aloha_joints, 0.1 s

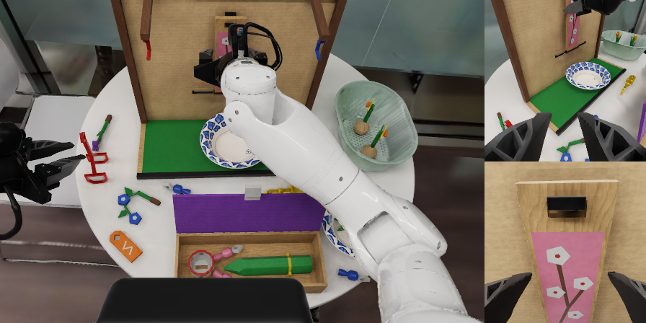R joints -41 -70 42 -93 69 34 -57, 635 -50 273, 94 2 -34, 2 -100 0, 69. L joints 39 14 -19 -123 -77 7 -17, 401 232 254, 64 -61 -47, -69 -72 0, 23. Camera 3 -3 847, 53 -8 -84, -6 -100 6
[0.683, 0.243, -0.335, -2.146, -1.345, 0.114, -0.295, 0.33, -0.721, -1.219, 0.726, -1.627, 1.196, 0.593, -0.994, 0.99]

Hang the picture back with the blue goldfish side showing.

[0.683, 0.243, -0.335, -2.146, -1.345, 0.114, -0.295, 0.33, -0.710, -1.227, 0.719, -1.597, 1.187, 0.583, -0.972, 0.99]
